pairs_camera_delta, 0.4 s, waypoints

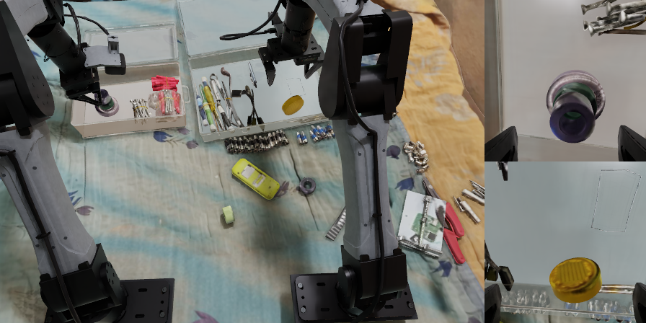R 108 -200 733, -2 51 86, 97 -21 15, 90. L -343 -170 729, 7 37 93, 29 88 -38, 69. Camera 638, 2 -50 -87

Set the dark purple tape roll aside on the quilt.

R: grip=-1 | L: position x=+4 y=+9 z=+16 rotation rx=-0.7 ry=+0.5 rz=-0.7 grip=-1
